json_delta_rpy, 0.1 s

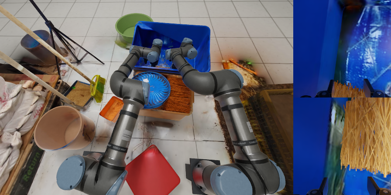R 795 -174 88, -35 26 -90, 93 1 -36, 63. L 810 16 79, -16 12 -98, 99 6 -15, 49. Camera 71 -3 1015, 44 5 -89, 6 -100 -3

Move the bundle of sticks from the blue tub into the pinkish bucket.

{"right": {"position": {"x": -0.3, "y": -0.2, "z": -1.2}, "rotation": {"roll": 0.1, "pitch": 0.2, "yaw": 0.1}, "grip": 0.73}, "left": {"position": {"x": -0.2, "y": -0.4, "z": -0.8}}}
